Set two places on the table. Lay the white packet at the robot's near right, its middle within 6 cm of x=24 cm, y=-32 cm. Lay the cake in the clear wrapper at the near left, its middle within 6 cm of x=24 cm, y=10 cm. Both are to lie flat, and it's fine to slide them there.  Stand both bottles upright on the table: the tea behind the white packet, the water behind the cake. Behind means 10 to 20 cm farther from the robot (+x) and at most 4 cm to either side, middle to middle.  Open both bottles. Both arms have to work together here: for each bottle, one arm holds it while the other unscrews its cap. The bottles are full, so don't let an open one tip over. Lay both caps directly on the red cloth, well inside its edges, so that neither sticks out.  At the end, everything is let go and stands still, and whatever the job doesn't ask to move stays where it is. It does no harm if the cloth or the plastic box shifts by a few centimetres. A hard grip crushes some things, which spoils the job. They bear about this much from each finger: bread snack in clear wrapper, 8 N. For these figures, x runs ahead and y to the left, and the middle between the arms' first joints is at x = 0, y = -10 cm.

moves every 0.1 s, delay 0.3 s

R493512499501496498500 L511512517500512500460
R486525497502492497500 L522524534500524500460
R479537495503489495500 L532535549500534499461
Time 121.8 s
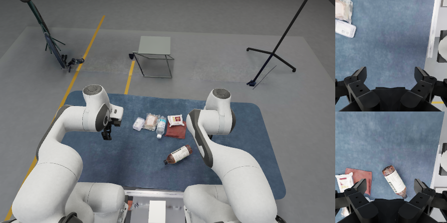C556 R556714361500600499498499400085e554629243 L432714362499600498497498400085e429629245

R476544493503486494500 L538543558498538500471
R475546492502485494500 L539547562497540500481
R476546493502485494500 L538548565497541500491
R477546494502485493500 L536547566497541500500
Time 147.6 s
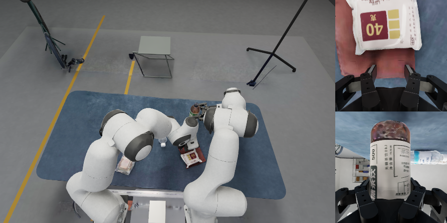C556 R552761426404527506495503400063e571661348 L539786372501600499404501470050e468644324

R500483495 L492511550501512501500
R500490497 L492511549500512501500
R499496497 L492511549500512501500
R499499496 L492511550500512502500
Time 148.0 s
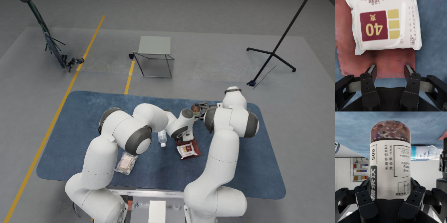C556 R552757425403525502497500400063e571660347 L534786386501600499402501481050e465647330

R499499496 L492511550501512502500
R499499496 L492511550501511502500
R499499496 L492511550501511501500
R499499497 L491512550500512501500
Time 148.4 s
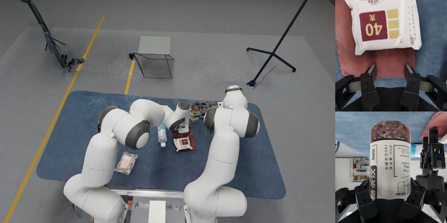C556 R553755425403525502498500400063e571659346 L530786399501600499400501491050e463651335

R499499497 L490512551500512501500
R499499497 L490512551500511502500
R499499497 L495512539501508502500
R499499497 L500513526501505502500
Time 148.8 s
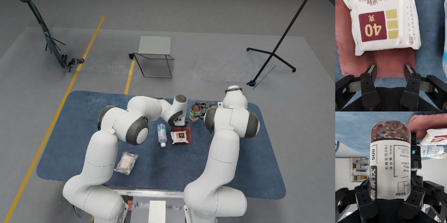C556 R552755424403525502498500400063e571659346 L526785412501600499400501502050e461655340

R499499497 L504513514501503502500
R499499498 L506502505500503502500
R499499498 L506492501500502502500
R500499499 L505490501
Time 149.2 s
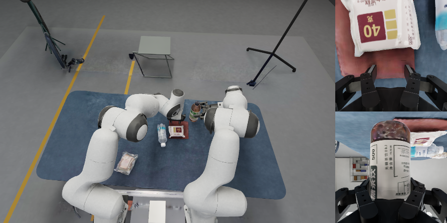C556 R552755424403525502498499400063e571659346 L524786421501600499400502509050e459660344

L502486501504501502500
R500498499 L499486501507501502500
R500498499 L497487499508500502500
R500498499 L497489498509500502500
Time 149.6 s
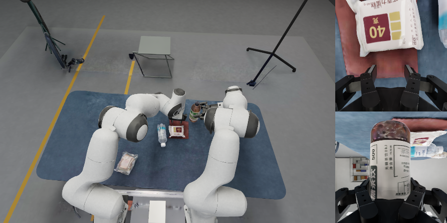C556 R552756424403525502498499400063e571659346 L526784421502600499401502510050e459660344

L497491497509499502500
L497493497509499502500
L497493498509499502500
L497494499509499502500
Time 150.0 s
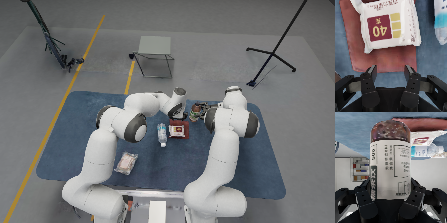C556 R552756424403525502498499400063e571659346 L526779421502600503401502512050e458657342

L497495500508499502500
L497498500506499502500
L497500501505499502500
L497502502504498502500
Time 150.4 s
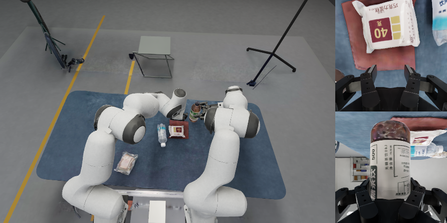C556 R552755424403525502498499400063e571659346 L526776420503600508401502512050e458653339

L498503503504498502500
L498504503504499502500
L499504503504499502500
L499504503504499502500
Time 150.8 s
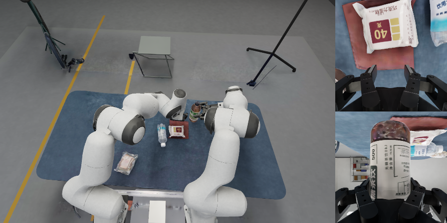C556 R552755423403525502497499400063e571658346 L526775420503600509401502512050e458651338

L499504503504499502500
L499504503504499502500
L499503504504499502500
L499503503504499501500
L500502502
L499501501
hold
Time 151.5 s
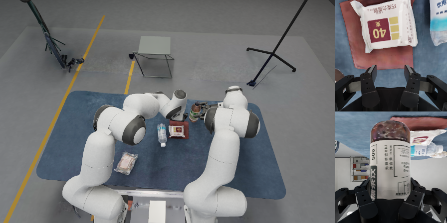C556 R552755423403525502497499400063e571658346 L526775420502599511401500511050e458651338

hold
hold
hold
hold
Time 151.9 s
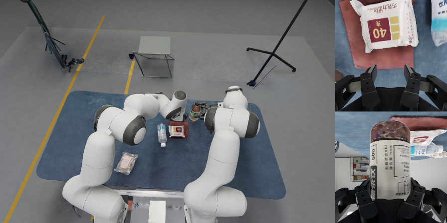C556 R552755423403525502498499400063e571658346 L526776420502599512401500511050e459651338

hold
hold
hold
hold
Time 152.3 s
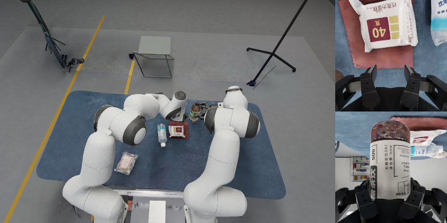C556 R552755423403525502498499400063e571658346 L526776420502599513401500511050e459651337

R493504499500498500490 L495501497507496500500
R487506497500496499490 L491502494514493500500
R479510494500494499490 L487504488519490500500
R472514491500492499490 L485505482520489500500
R471516490500491499490 L488509483514492500500
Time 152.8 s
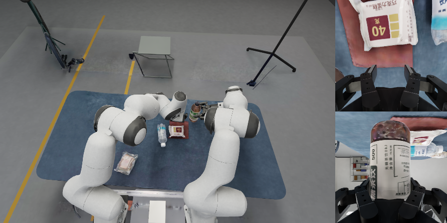C556 R552755423403525502498500400063e571659346 L525776421501598518400500509050e460651336

R472516491500492499490 L493513488507495499500
R482519494500494499490 L496514495502498499500
R491521497500496499490 L497515501
R497523498 L497515505
